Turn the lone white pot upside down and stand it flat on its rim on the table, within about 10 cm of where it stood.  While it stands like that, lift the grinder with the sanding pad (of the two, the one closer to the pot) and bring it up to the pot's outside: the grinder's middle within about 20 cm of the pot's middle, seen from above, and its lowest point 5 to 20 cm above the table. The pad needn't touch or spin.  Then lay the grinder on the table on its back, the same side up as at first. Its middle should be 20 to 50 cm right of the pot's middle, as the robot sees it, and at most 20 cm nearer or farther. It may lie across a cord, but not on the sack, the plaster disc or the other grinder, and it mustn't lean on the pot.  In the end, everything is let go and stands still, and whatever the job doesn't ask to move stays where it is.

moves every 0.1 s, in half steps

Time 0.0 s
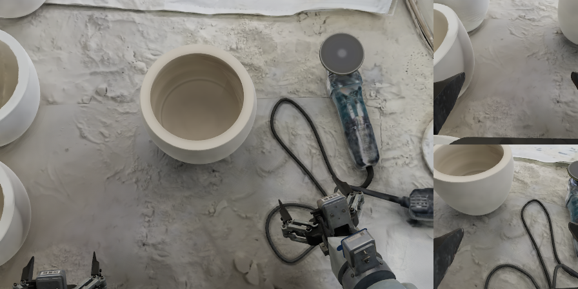C574 R534808318468559574592499540102e596733187 L432809289492560580600502509101e442732145

R497496532494504509500 L508506520496508499500
R491492564485506519500 L513512540493514496500
R489482608481510530500 L519514570491522496500
R486484630475514537500e485594618 L526520584487528495500
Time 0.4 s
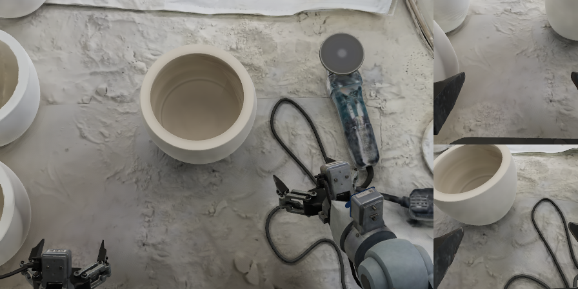C574 R531808331461564566592522533102e593743198 L436812298504566575600499496101e433739154

R483486644470518540500e475598642 L527520595487534493500
R483492642466518539500 L529522597487536493500e393556625
R477502641457522541500 L528530599487540493500e384542645
R474518636447522543500e570496720 L536534603486546491500
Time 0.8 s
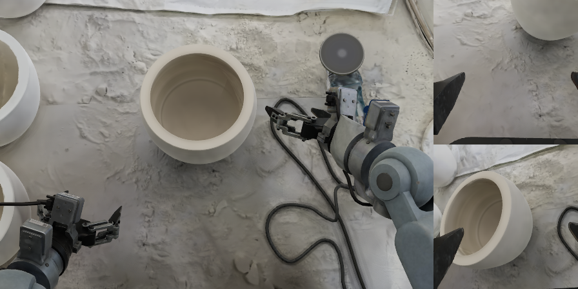C574 R525807356449566555583555510102e597754230 L444818317529572563594490468101e413750180

R462538629434526546500e535490720 L534540598484548488500
R465548632425532548500e497486715 L534540598487550487500
R466564617417534546500e466486699 L533544588487552487500
R470574604416536542500e442480686 L531546579487550485500e473482693
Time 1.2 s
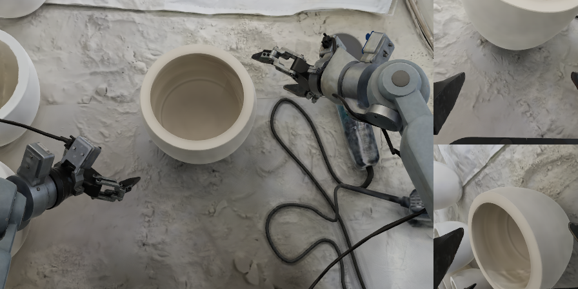C574 R517816376435569532558572462102e597753265 L455825334558571539573475436101e401751217

R476580575434528528500e441476646 L528546564489544485500
R484582550456518512500 L523546551491538488500
R491576522477508503500 L516540537493520494500
R492562515494502501500e492470553 L512532529
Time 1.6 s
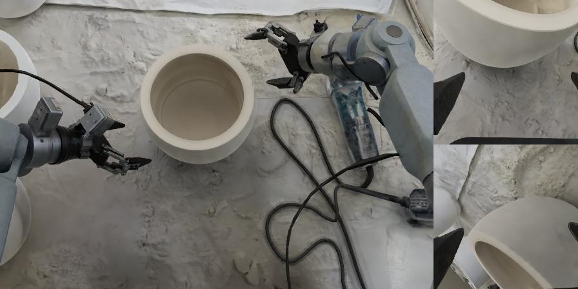C574 R512830385430568521544565438102e587749286 L461832344570568521555466424101e404749243

R499536504e505478532 L506518510
R509520498 L504506501
R503502503
R501496504
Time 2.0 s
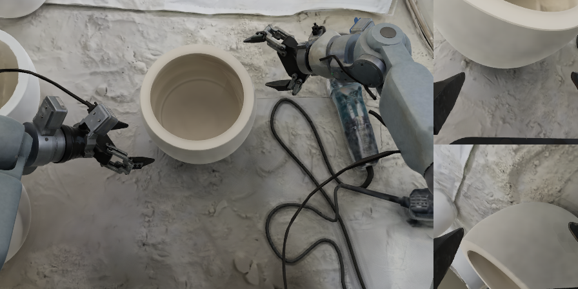C574 R512834385431569520545564438102e588747289 L462834344570568520555466424101e406749246

hold
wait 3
R488518491 L508518510
R475536484 L518536519
R466540471 L530536521
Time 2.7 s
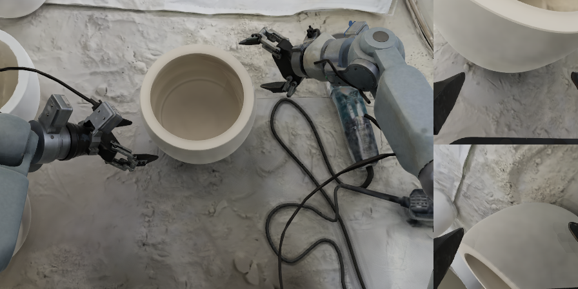C574 R509837384430569521545565438102e586747289 L464838347570568521555467424101e409750249

R467534468e499502498 L530528521
R480520479e507494504 L517514516
R485510484 L512506509
R485500492 L512504509
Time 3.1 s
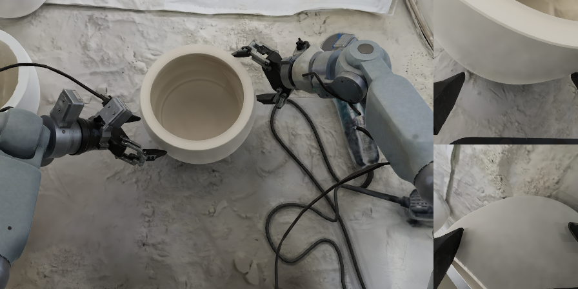C574 R505841381431569521545564438102e586747289 L468841350570568521556466424101e413750253

R482498488500498500500 L519500508500500498500
R483502484 L515494508
R480502481498494501500e506490510 L517490508503500497500
R476502478497494503500e507488512 L520486511
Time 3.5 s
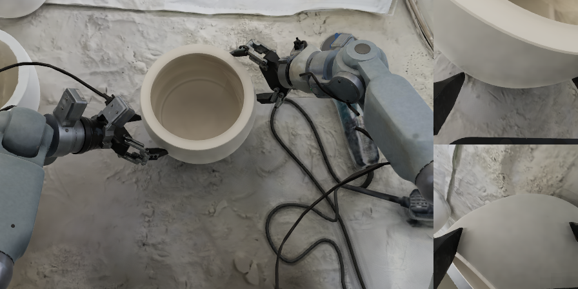C574 R505840381431569521545564438102e587747289 L468841351570568521555466424102e414750254

R473502475499494504500 L522486511
R470500472499492504500 L525482514505500495500
R464500469497492503500 L529480515505500495500
R461498466497490505500 L531478517506502493500
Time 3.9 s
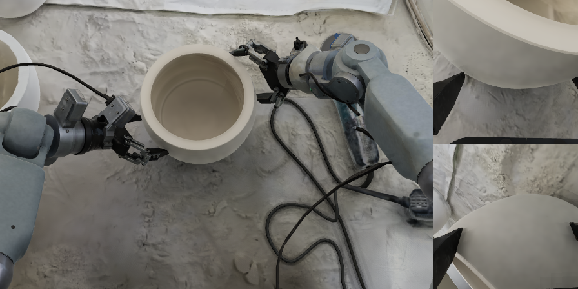C574 R505840381431569522545564438103e588746290 L469841350570568521555466424102e414750253

R457498465497490505500e498496508 L533476518506502493500
R459498466497490505500e498496508 L531476517505500495500
R459500466497492505500 L533476518505500495500
R459498466497492505500 L530476519506502493500
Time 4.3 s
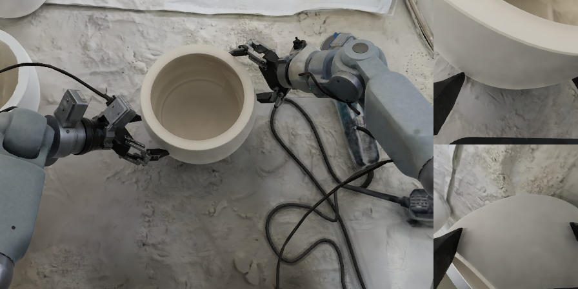C574 R504840381431570521546564438103e588744291 L469841350571568521555466424102e414750253

R459498466496492507500 L530478519506502493500
R459498466496490507500 L528478519503500495500
R461498464496490507500 L528476519503500495500
R459498466497492505500 L530476519505500495500
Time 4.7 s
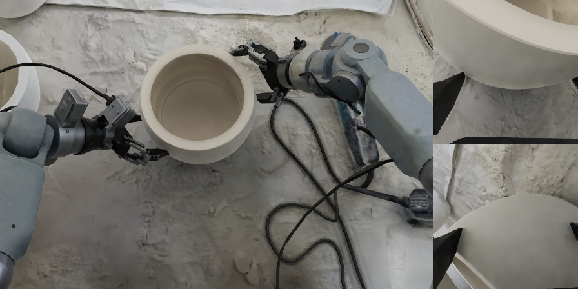C574 R504840381431569521546564438103e588744291 L469841350571568521555466424102e415750254

R459498466497492505500 L530476519505500495500
R459498466497492505500 L530476519505500495500
R459498464496492507500 L528478519505500495500
R459498464496490507500 L528478519505500495500
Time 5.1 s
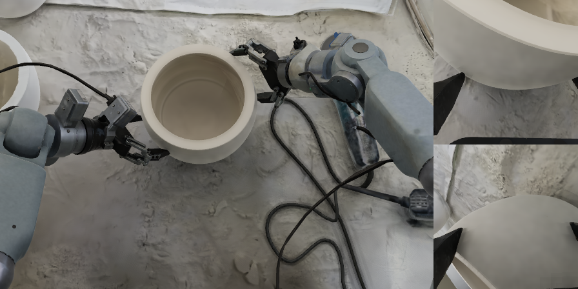C574 R505840381431570521545564438103e588744291 L469841350571568521555466424102e415750254

R459498464496490507500 L528478519505500495500
R459498464497492505500 L526478519505500495500
R451490464498490508500 L531468524506500493500
R441482462498488510500 L536458529508502492500
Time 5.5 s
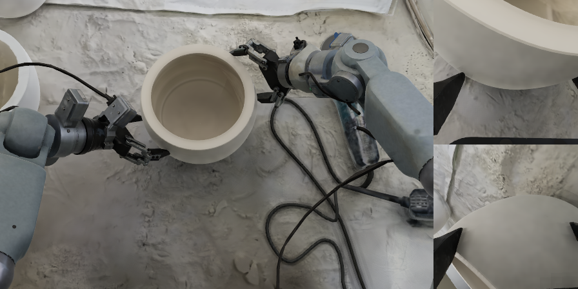C574 R505840381432570522545564438103e588744291 L469841350571568521555466424102e415750254

R442472460501488515500 L539450528514502495500
R442462458506490520500 L539440526517502496500
R444448450511490525500 L541426518523502499500
R446438442512488527500 L538418513529504501500
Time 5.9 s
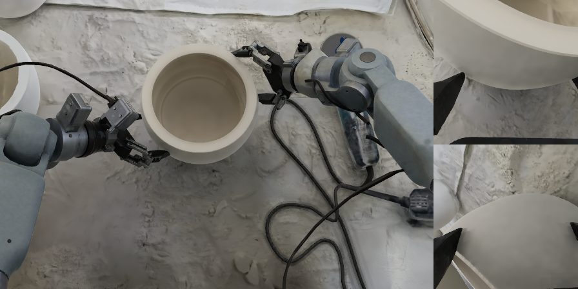C574 R505836379427563526541571442103e594744287 L469836349568569525556475421102e410751246

R450426433517486533500e549490466 L540404503534506504500
R451416427520486536500e553484465 L540398497537508507500
R456426418518484535500 L546402488538510505500
R456438414517484533500 L547412484538510505500
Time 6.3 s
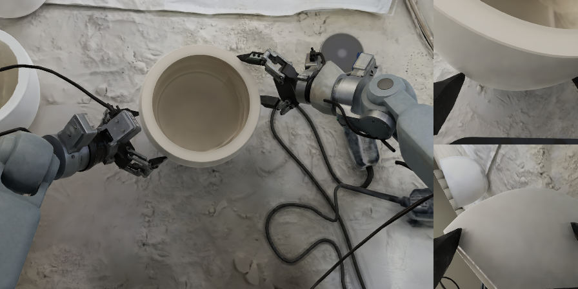C574 R506823373417545533529586457104e604741280 L469825346561570538555498416102e402751232

R461446411517484531500 L550420479538512503500
R464448409517484531500 L551422477537514500500
R467454404517486531500e523490481 L552424471535514500500
R470456401516486528500e524486485 L553426465535516500500
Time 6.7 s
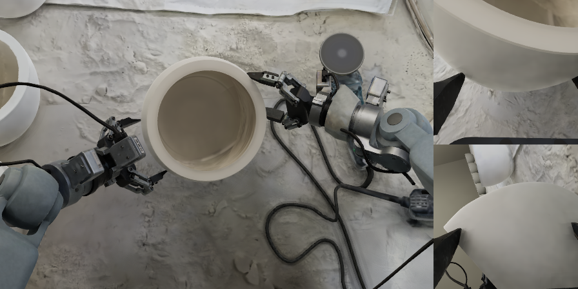C574 R509815363410525536516595473105e610739274 L470818339558565548548520415102e397749219

R471462397515484524500 L553432459533516500500
R469466402513486522500 L552438463530516497500
R466476424507488516500 L551446477522512493500
R465478432505488514500e503496503 L550448481518510492500
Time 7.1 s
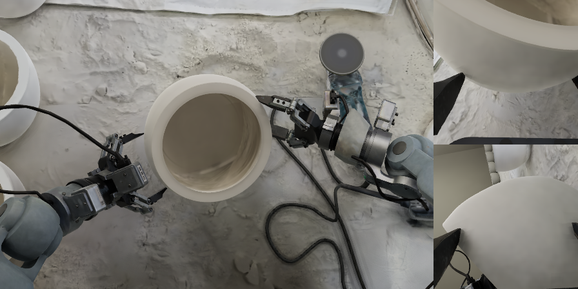C574 R511811353407514535509598484105e613737271 L471814332559561553542534416102e393746211

R466474435509486514507e503494507 L549446483520512494500
R466476435507486514500 L549448485518512494500
R466480443506488512500 L548450487514510491500
R467482449502490511500 L550454489512508491500
